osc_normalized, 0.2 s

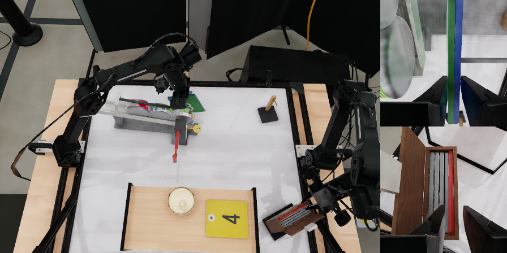R -172 -363 183, -27 48 -83, 88 47 -1, 16. L 218 22 159, -2 -29 -96, 100 -6 0, 10. Camera -303 12 1066, 40 -1 -92, 2 -100 1

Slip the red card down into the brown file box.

[0.000, 0.000, 0.000, 0.000, 0.000, 0.000, 0.60, 0.017, 0.000, -0.003, 0.000, 0.000, 0.000, 1.00]
